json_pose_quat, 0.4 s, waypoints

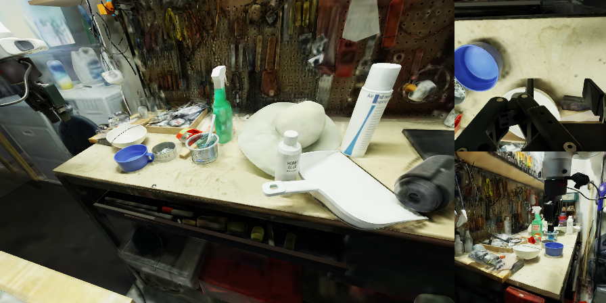R 420 72 178, 7 -16 -99, 6 99 -15, 56. Camera 66 -569 365, 79 27 -55, 28 -96 -8
{"arm": {"position": [0.420, 0.072, 0.178], "rotation": [0.039, 0.027, 0.996, -0.077], "gripper": 0.056}}

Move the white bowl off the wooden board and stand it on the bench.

{"arm": {"position": [0.550, 0.094, 0.131], "rotation": [0.003, 0.009, 0.990, -0.142], "gripper": 0.040}}
